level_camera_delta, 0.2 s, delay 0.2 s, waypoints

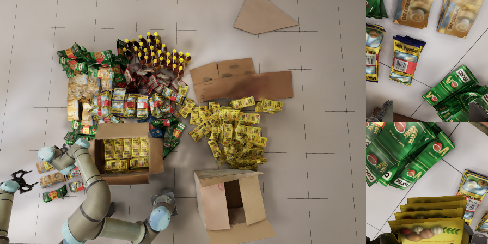R -853 1271 -117, -33 94 -13, 55 8 -83, 64. L -1019 1246 -257, 37 90 23, -52 0 85, 87. Camera 1550, 0 100 10, 100 0 0

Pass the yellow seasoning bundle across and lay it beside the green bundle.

R490517495500501500462 L575486581500499499501
